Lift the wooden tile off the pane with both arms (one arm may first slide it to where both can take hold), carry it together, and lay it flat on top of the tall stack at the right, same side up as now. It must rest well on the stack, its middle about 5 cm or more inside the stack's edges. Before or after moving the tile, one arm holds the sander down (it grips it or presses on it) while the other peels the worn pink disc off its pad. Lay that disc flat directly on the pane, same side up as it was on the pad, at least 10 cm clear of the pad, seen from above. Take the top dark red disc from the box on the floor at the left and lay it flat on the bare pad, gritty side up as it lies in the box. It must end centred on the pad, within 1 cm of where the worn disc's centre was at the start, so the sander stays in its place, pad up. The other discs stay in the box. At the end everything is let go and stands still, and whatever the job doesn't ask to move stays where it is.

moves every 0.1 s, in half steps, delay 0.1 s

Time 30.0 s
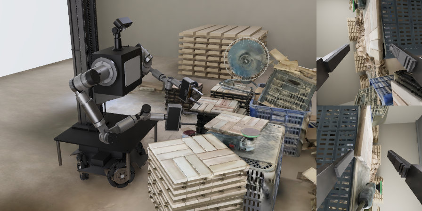C521 R559688681598510518510401498061e432687619 L572677742562524426485597519070e477651854 E500545

R539542495497484486500
R537522491497492491500
R535508492496496495500e527492504
R532502493
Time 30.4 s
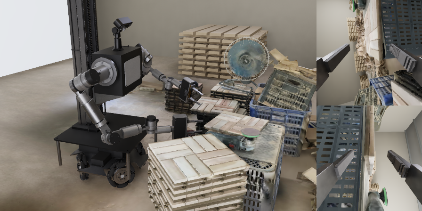C521 R568697679596501527501400500061e436686616 L572677742562524426485597519070e477651854 E500545

R528502495
R520500495
R510498499
R504500499
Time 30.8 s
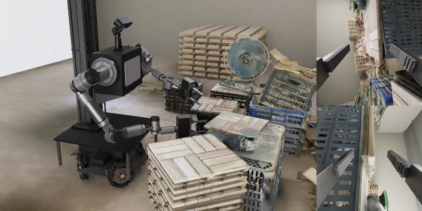C521 R573696678596501527501400500061e440685616 L572677742562524426485597519070e477651854 E500545

hold
hold
hold
R500502500500500500460
R500502500500500500460
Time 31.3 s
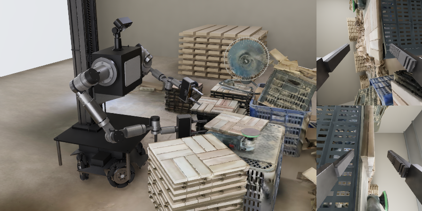C521 R573696678596501527501400500056e440685616 L572677742562524426485597519070e477651854 E500545

R500502500500500500460
R500502500500500500463
R500500500500500500476
R500500500500500500478
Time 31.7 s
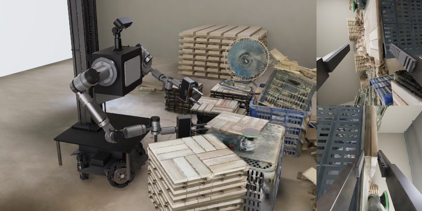C521 R573697677596501527501400501023e440685616 L572677742562524426485597519070e477651854 E500545

R500502500500500500478
R500502500500500500478
hold
hold
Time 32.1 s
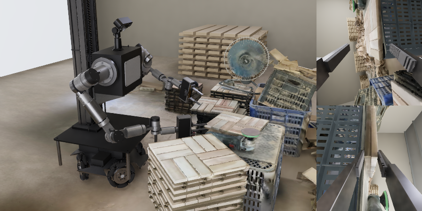C521 R573697677596501527501400501023e440685616 L572677742562524426485597519070e476652853 E500545

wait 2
R495500498 L501506496497498499500
R487502494 L499512490497496497500
R472502486500496500490 L499528477492492494500
R459502478500494500490 L497542467489488491500
R450504471500494500490 L495552455485484488500
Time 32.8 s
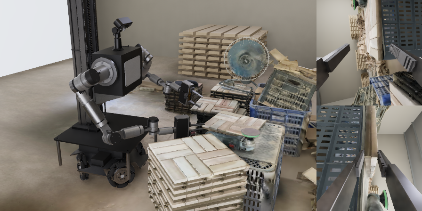C521 R568697676596501529501400501023e436686613 L571682739567519428487598515070e468663842 E500545

R445504468501492502490 L495558449482482485500
R450504471501492502490 L496552453483484489500
R455506473503494501490 L497544461484486491500
R469504483 L498530475489490493500
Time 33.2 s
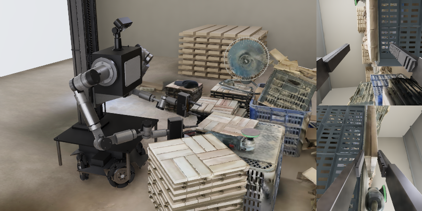C521 R556697669594501535501400500023e427688602 L570695728576503435498600503070e444682802 E500545

R482502489 L499516484492494496500
R492502494 L500506494
R497504499
hold
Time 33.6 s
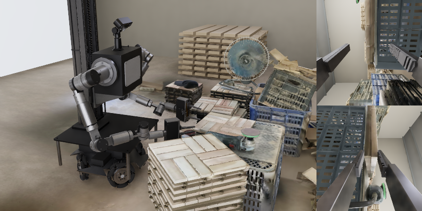C521 R554697668594501535501400500023e424688599 L570697725578500437500600500070e441683788 E500545

hold
hold
R500500500500498500514 L506502498
R500500500500498500514 L513502495
R500502500500500500510 L524502490
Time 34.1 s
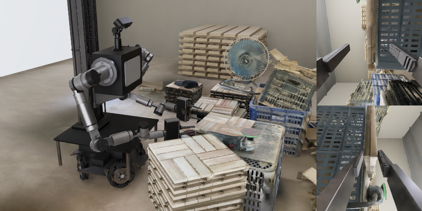C521 R554697668593501536501400500031e424688599 L570696725578500437500600500070e442683788 E500545

L535500486
R501500502 L542498481
R503500501 L546500480500502500500
R507502502 L546500480
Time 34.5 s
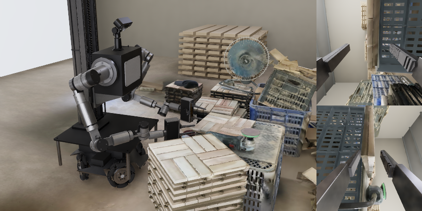C521 R554696668593501536501400499036e424688599 L580697722578500437499600499070e451686787 E500545

R510502503 L543498479
R508500504 L538498483
R508500504 L533500485
R508500504 L522500490
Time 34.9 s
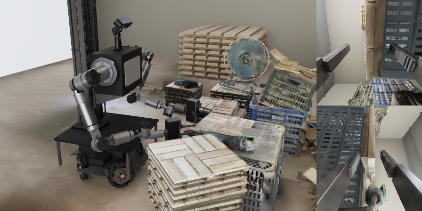C521 R555697669593501536501400500036e425688599 L587697718577500437500600499070e458688787 E500545

R505500502 L513498494
L505500496
Re497502510
Re496502508
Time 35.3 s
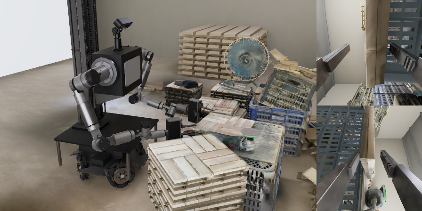C521 R556696669593501536501400500036e426688600 L589696717577500437500600499070e461688786 E500545

hold
hold
R500502500500502500464 L500502500500500500460
R500502500500502500464 L500502500500500500460
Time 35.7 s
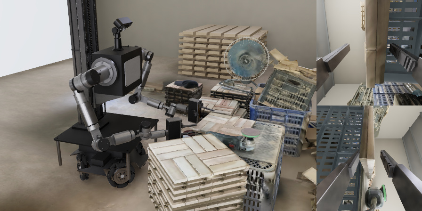C521 R556697669594501535502400500025e425688601 L589697717577500437500600499059e461688786 E500545

R500500500499500498475 L500500500500500500460
R500500500500500500478 L500500500500500500460
R500502500500500500478e504500494 L500502500500500500467
R502502499499500498478 L500502500500500500478
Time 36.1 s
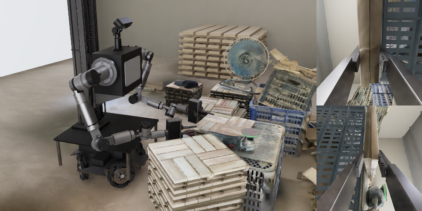C521 R556697669594501535501400499023e425688601 L590697717577501437499600500023e461688786 E500545

L500500500500500500478
L500500500500500500478
hold
hold
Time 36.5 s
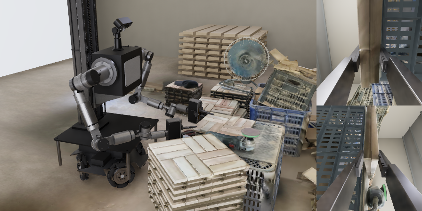C521 R556697669594501535501400499023e425689602 L590697717578501437499600500023e461688786 E500545

hold
hold
R500494500e512498481 L500494500
R500486500e518496473 L500488500
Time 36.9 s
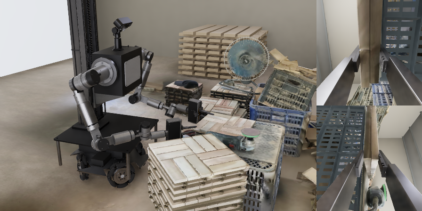C521 R556697669594501535501400499023e426688600 L590697717578501437499600500023e462688787 E500545

R500470500 L500472500
R500458500 L500456500
R501444496 L501444497
R501436491498502501490 L502438493
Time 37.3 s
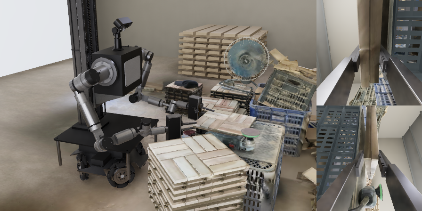C521 R556688669594501535501400499023e432686592 L590688717578501437499600500023e467688796 E500545

R501432478500504500490e521488469 L506432475500506500490
R502428468500506500490e509490478 L512428460502508499490
R502428455500510500490 L515424444501510497490
R503424446500512500490 L519422430501512497490
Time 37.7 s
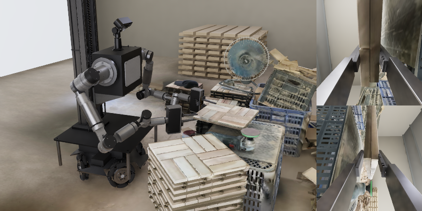C521 R557672663595502531502400500023e437682585 L592673710575501434498600500023e486683810 E500545

R503428440500512500490 L524424427501512497490
R502430438499512498490 L522424423501514497490
R503442434499514498490 L524436414499514498490
R505450429500514500490 L528444408499514498490
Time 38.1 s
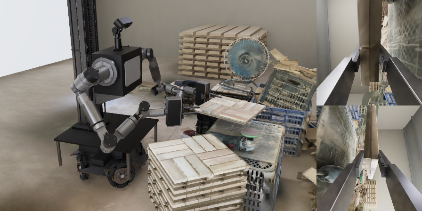C521 R557659651597502523502400499023e440679579 L597660695569502428498600500023e510675812 E500545

R506460424500514500490 L528452402499516498490
R505464422499516498490e494494481 L529456397499516498490
R507466420500516500490e495494485 L528460396499516498490
R507466422500516500490 L528460396499516498490
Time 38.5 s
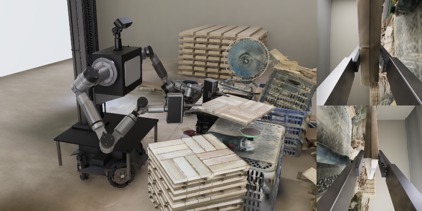C521 R558650632599502510502400500023e441676573 L604651670559502419498600500023e529665796 E500545

R509466421499516498490 L525458394499518498490
R509468421499516498490 L527458394499518498490
R508470430500514500490 L523464406499514498490
R507474441500512500490 L519468418499512498490
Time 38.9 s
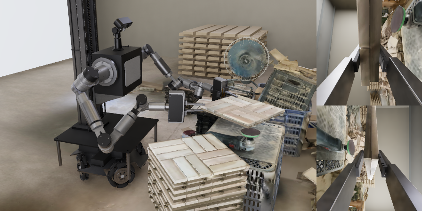C521 R560643616600502498502400499023e441673569 L610644648548501412498600501023e538655780 E500545

R505482460499508498490 L510476444499508498490
R505488477499506498490 L505484466499504498490
R502496489 L503492484
L499496496
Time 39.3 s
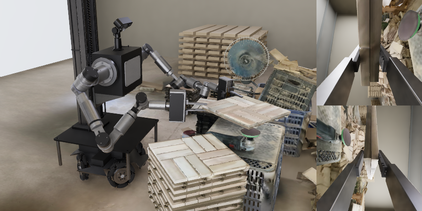C521 R561641609600501493501400499023e441672568 L612641639545501411499600501023e541651770 E500545

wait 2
B501502495
B502504489
B504506484
B505507483
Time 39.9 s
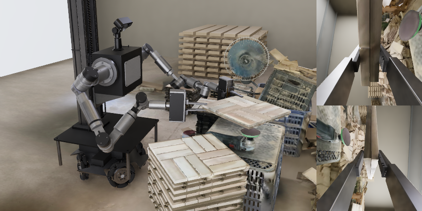C521 R560640609600501492501400499023e441672568 L612641638544501410499600501023e542650769 E500545

B505508481
B505508481
B505508481
B505508481
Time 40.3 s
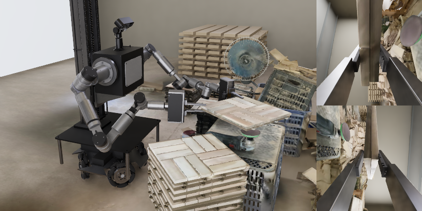C521 R559640605599501489501400499023e438672569 L611641633541501409499600501023e546650766 E500545

B505508481
B505508481
B505507481
B505507481
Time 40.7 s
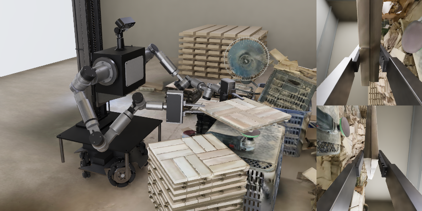C521 R556640601599501485501400499023e434672570 L610641627537501407499600501023e550650763 E500545

B505507480
B505508480
B505508481
B505508481
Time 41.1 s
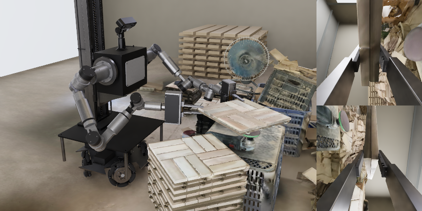C521 R554640597598501481501400499023e431672571 L608641621533501406499600501023e554650759 E500545

B505508481
B505508481
B505508481
B505508480
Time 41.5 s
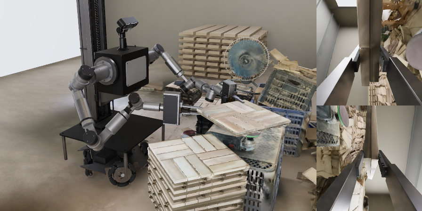C521 R552640594597501477501400499023e428672572 L607641616530501405499600501023e558650756 E500545

B505508480
B505507480
B505507481
B505507481
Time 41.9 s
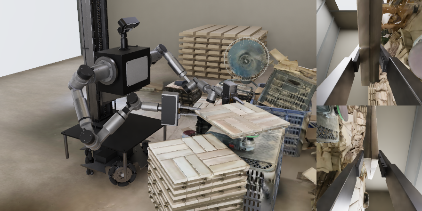C521 R550640591596501474501400499023e425672574 L606641610527501404499600501023e562650752 E500545

B505508481
B505508481
B505508481
B505508481
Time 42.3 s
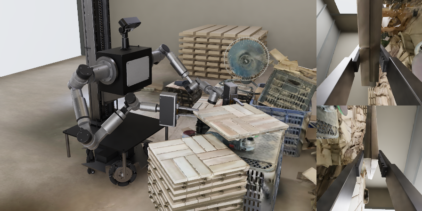C521 R547640587595501470501400499023e421672575 L604641604522501403499600501023e566650748 E500545

B505508481
B505508480
B505508480
B505508481
